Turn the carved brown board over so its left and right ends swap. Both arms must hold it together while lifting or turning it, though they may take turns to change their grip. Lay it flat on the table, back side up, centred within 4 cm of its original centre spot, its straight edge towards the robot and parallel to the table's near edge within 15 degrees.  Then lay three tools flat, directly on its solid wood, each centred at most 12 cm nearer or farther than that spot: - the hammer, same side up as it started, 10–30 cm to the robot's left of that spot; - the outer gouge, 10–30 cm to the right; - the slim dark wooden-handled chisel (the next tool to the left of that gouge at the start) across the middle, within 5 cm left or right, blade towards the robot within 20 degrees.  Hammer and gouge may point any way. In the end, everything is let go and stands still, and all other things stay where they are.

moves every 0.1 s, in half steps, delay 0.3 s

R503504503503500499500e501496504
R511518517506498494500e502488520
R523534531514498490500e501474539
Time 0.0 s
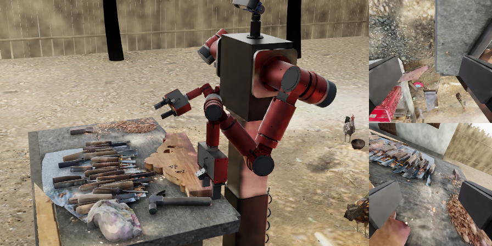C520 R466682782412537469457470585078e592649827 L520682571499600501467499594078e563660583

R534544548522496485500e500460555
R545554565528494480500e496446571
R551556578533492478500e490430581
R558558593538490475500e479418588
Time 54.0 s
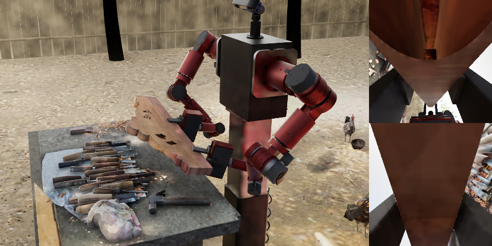C520 R480673713412477458472596506033e492649759 L506685659404472495528404493033e565665610

R515522505499502496490 L513514505497500497490
R517524506 L515514505498500495490
R516524508498500495490 L517512506498500495490
R517522506 L517514506497502497490
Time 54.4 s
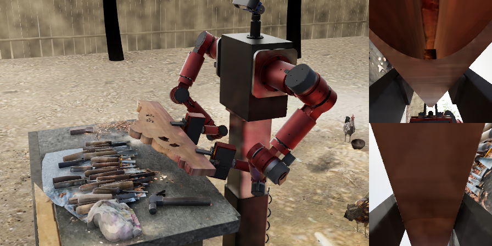C520 R483678714412478459474596505033e496652760 L510688660403474495526404495032e567666610

R517522506499502496490 L515514505497502497490
R515520505e516522514 L513510505
R515520505499502496490e516522516 L513510505497500497490
R516524510 L513514505498502495490
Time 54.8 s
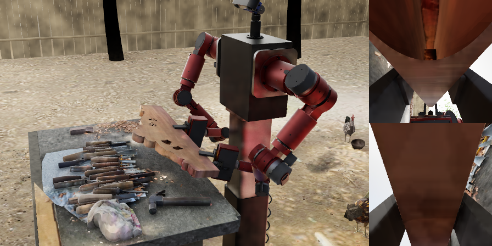C520 R487682715411480459477597503033e499656762 L513691661403477497523403496033e569667611

R518524509499502496490 L513514505498502495490
R518522509499502496490 L515514505498502495490
R516522508499502496490 L515514505
R517524506499502496490 L513514505499500496490
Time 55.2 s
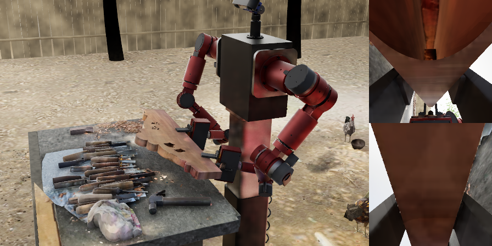C520 R490687717410483461480598502033e503660764 L516694662402480498520402497033e571668611

R515520505499502496490 L513512505498500495490
R516518508501502496490 L511512504499502496490
R516522508500502494490 L513514507499502496490
R516524508500502494490 L513516507499502496490
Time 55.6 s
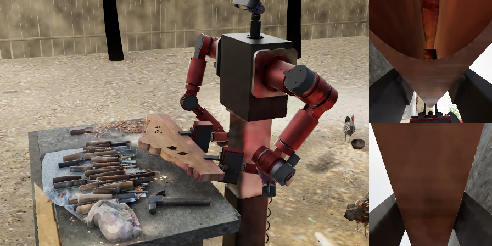C520 R493691718409485462483599501033e507663765 L519697663401484499516401498032e573669612

R516522508 L513514507498502495490
R518522509499502496490 L513514505
R518522509502504494490 L513516505499502496490
R514520507 L511514506
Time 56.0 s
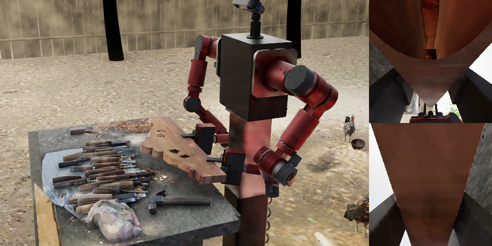C520 R496696720408488463487599501033e511666766 L522700664401487500513401499033e574670612

R514520507499502496490 L509514505499502496490
R516522508500502494490 L511514506498502495490
R516524508500502494490 L511516504499502496490
R516524508e524514515 L511518504499502496490
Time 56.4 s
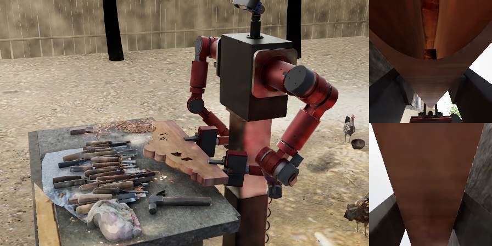C520 R500700721407491465490600501033e515668768 L524703665400491502509400499033e576671613

R516522508499504496490e524514515 L511516506499502496490
R516524510502504494490 L511516506499504496490
R514520507 L509514505
R513520507501502496490 L507514505499502496490
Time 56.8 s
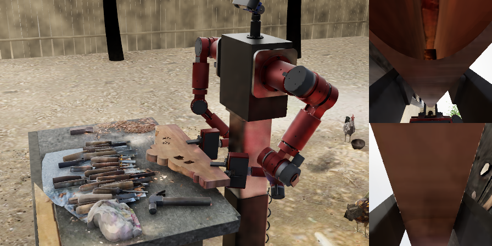C520 R503705723406494466494600500033e520670770 L526707666400494503506400500032e578671613

R514522507500504494490 L509518505
R514522507 L509518505499502496490
R514524507499502496490 L509518505
R509520505 L506518502
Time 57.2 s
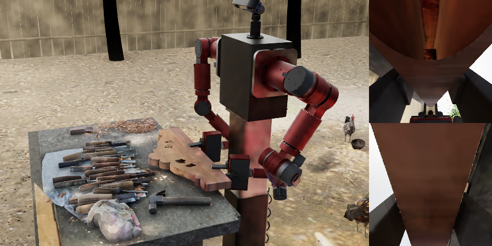C520 R506710724405498468497600500033e524672771 L528710667400498505502400499032e579672614

R504518501 L502514501
R502514501 L500510500
R502510501 L500508500
R502506501501500498518 L500504500501500498518
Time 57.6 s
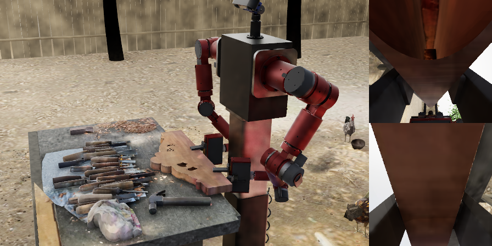C520 R507714725405500469500600500033e528673772 L530714668400500506500400499033e581673615

R501502503501500498518 L499500502501500498518
R501500503500500500512 L500500500500500500512
hold
hold
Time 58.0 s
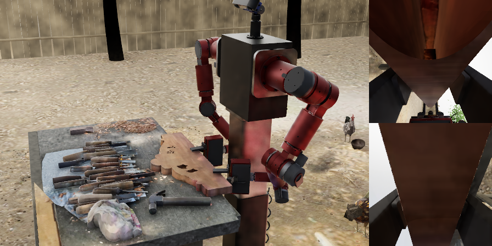C520 R508716725405500469500600501044e530673772 L530716668400500506500400499044e582673616

hold
R512502502500498500528 L510500495500496500528
R524502504500494500528 L520500490500492500528
R528502506500492500511 L527502490500490500512
R526502505500492500500 L527502490500490500500
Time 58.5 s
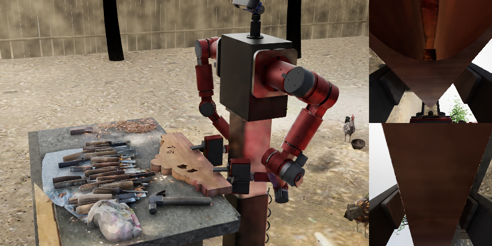C520 R508716725405500468500600501058e530674772 L530716668400500506500400500058e582673616

R526500505500494500500 L527502490500490500500
R516500503 L515502495
R516500503500496500500 L517500495501494498500
R524498504498492499500 L523496489500490500500
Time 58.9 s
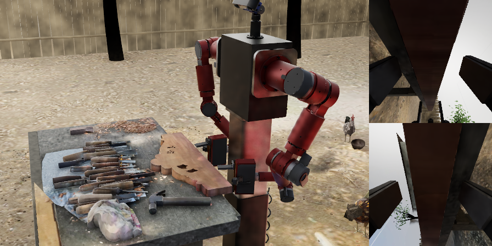C520 R514716726407500463500600500078e532674774 L535716665400500498500400500078e587674618

R528498506501490498500 L525496490500488500500
R528496506501492498500 L527496490501488498500
R518498504500494500500 L519498494500492500500
R508488501502490494500 L510492497506502500500
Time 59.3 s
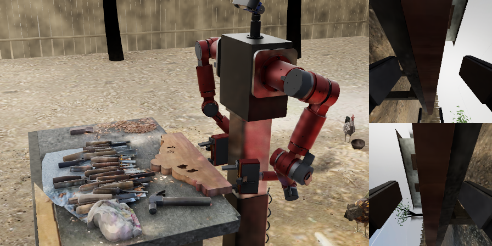C520 R518716727409500459500600500078e533675775 L539715663400500492500400500078e591675620

R504478499505486487500 L507482498513508498500
R501476498505484487500 L503480492513508498500
R501482498503490491500 L502486494509506499500
R497484497505490491500 L500486494509506499500
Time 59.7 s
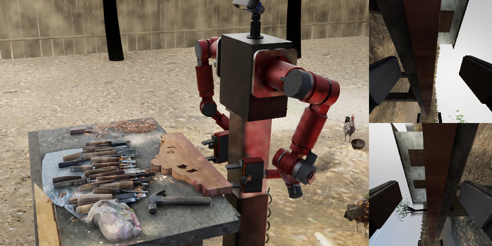C520 R522713727412504453504600501078e530675776 L543714663401501489500400496078e592675619

R496478492507484487500 L500482494513510498500
R494474492505482485500 L498480493513510498500
R495484496503490491500 L498486495509506499500
R493484495503490492500 L498488493511506500500
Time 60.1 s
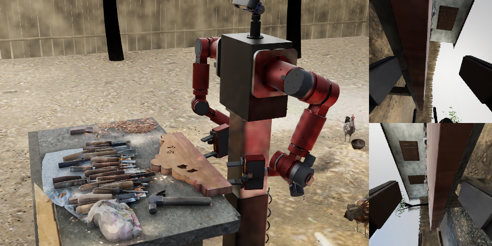C520 R522709726418514444513599506078e520672775 L544710662400502495498401487078e589675613

R496478492505484487500 L499482491513508498500
R493476489507482486500 L499480491513510498500
R494486494503490492500 L498488493508506501500
R494486494503492492500 L499490491508506501500
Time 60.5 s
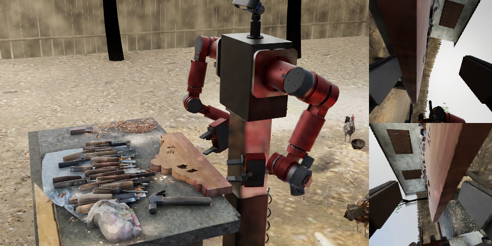C520 R522705725426523437521597511078e511669774 L544706661400504502496403478078e585674607

R495480490505486485500 L501484492513508498500
R491476488505482485500 L498482489513508498500
R492486493505490493500 L498488493509506499500
R492486493505490493500e466478505 L499490491509506499500
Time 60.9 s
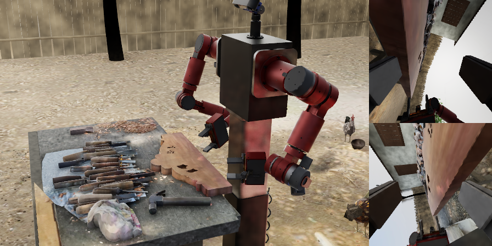C520 R521701723435532431529594517078e502664773 L544703659400503508494405470078e582673602

R494480487505484487500e452462504 L500484487513508498500
R488478487505484487500 L499482485515510499500
R492486493503492492500 L499490491508506501500
R492486493503492492482 L499490491506504500482
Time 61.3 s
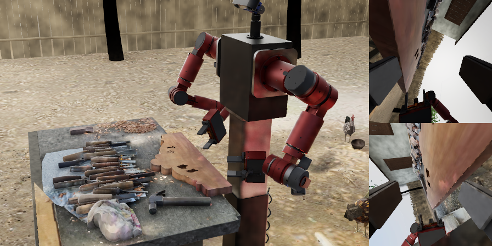C520 R521697721447540425535591524078e493657772 L544699657401504514491408462078e579671597

R494482487505486487482 L500484489513508498482
R486478485507484487495 L499484485513510498494
R488486492505490493500 L498490489506506500500
R490492499 L498498495
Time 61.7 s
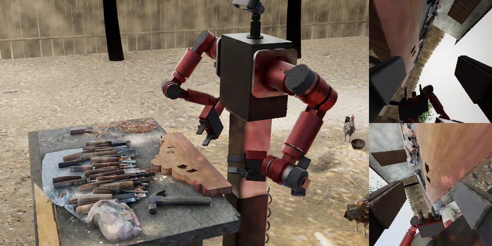C520 R520694718458547422540586530064e484648772 L544696656402502520488412454064e577669592

hold
hold
hold
L498500499503500499500e500500500
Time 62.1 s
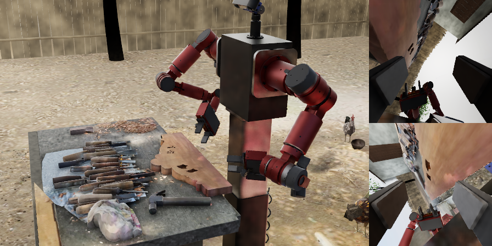C520 R518691717465550421542584535062e478640772 L544694654403502523487414451061e575668588

L490498499506496500500e497500501
L475494498511492500500e497498503
L465490498515490499500e494496504
L456486493522486499500e492496506
L446484491526484499500e491496507
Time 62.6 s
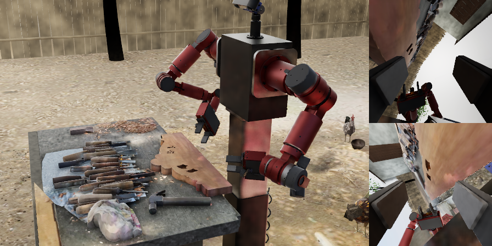C520 R518691717465550421542584535061e478640772 L542694654402501521487416448061e575667589

L438480489530480500500e491496507
L432476482536476500500e490496509
L427476478542476500500e488494511
L423474471546474502500e488494511
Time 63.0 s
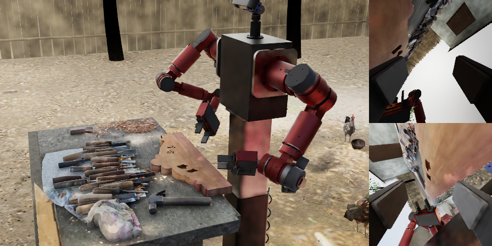C520 R518691717465550421542584535061e478640772 L531691652401499510494427432061e573667590

L424472464550470503500e488494511
L423472460554468504500e489494513
L425472454558466504500e487494512
L428474447562464505500e487494512
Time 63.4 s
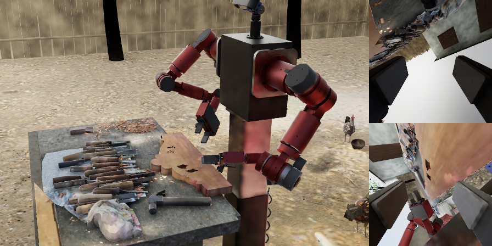C520 R518691717465550421542584535061e478640772 L515686646401499489510453412061e571665592

L431478444565464508500e488494511
L439484440569462510500e490494511
L446490438573458509500e490494511
L454498439573458511500e491496514
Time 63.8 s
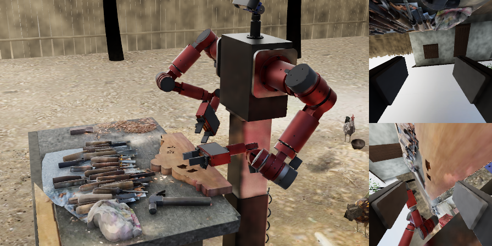C520 R518691717465550421542584535061e478640772 L499681635407507464536498407061e568664594

L461504442572456513500e492496512
L469512444574454512500e492496512
L477520451576454512500e494498511
L483526458574452513500e496498511
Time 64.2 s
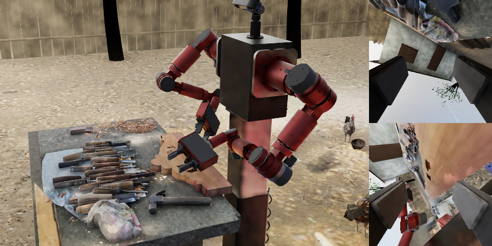C520 R518691717465550421542584535061e478640772 L487680621421526445560548436061e566663596

L488530468573450511500e495498515
L495534479571450510500e495500515
L498536487567448509500e495500513
L501538496566450506500e495500513
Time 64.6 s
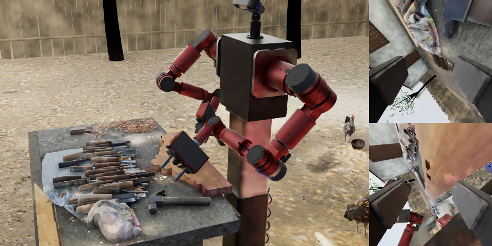C520 R518691717465550421542584535061e478640772 L483685610439554442567574498061e565663599

L502534507564452506500e498502512
L504532512558452504500e500502513
L504530518554454502500e500502513
L505528523551458501500e500502511
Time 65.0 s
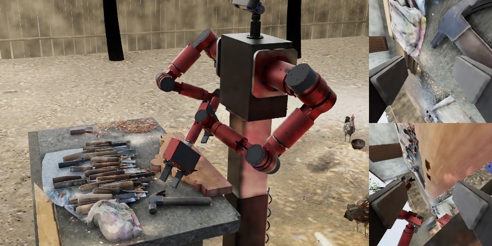C520 R518691717465550421542584535061e478640772 L483694608456578456551562559061e564663601

L507522524545462499500e500502511
L506518525541466498500e500502511
L504514525536470496500e499502510
L503512522529474496500e499500508
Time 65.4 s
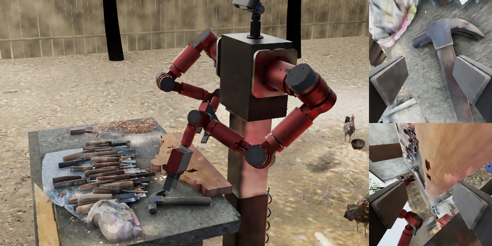C520 R518691717465550421542584535061e478640772 L484701612467592478523531592061e564663604

L502508520524480498500e500502506
L502504513515486499500e501502504
L501502509509492499500e499500502
Le499500502
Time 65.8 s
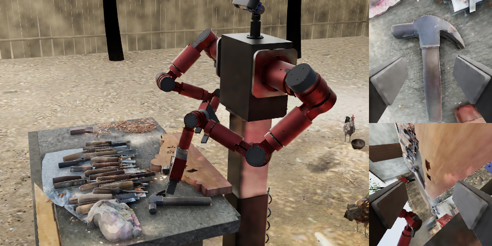C520 R518691717465550421542584535061e478640772 L485704617472596495503506600061e564664606

hold
hold
hold
hold
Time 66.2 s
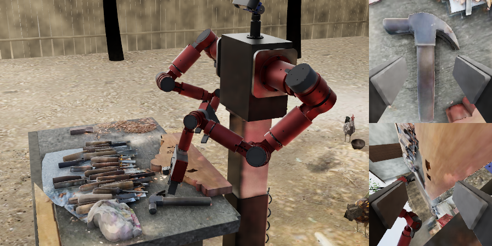C520 R518691717465550421542584535061e478640772 L485704618473596499498500600061e564664606

R496502499e497498503
R487502495500496506500e490490509
R471504492500490513500e479476518
R455506488502484520500e467462528
R438504489503480527500e461452539
R426504493504478531500e458440547
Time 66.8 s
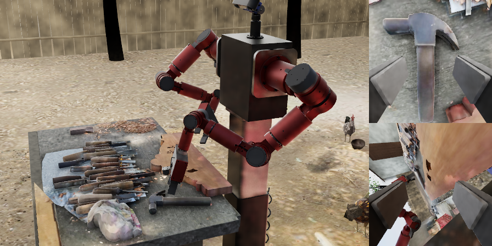C520 R517692716466549420539585536061e476638774 L485704618473596500498500600061e564664606

R412502496506476538500e460432552
R402500501510474544500e462424559
R390496510513472547500e468416565
R382494522517472548500e475410570
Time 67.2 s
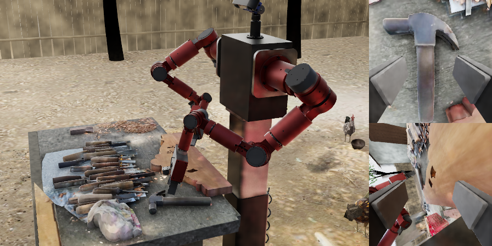C520 R504693714471545416514589543061e468627783 L485704618473596500498500600061e564664606

R373490535522476552500e485410571
R369488547526478552500e494412572
R367486557528480548500e502416573
R369480564528484546500e509424569
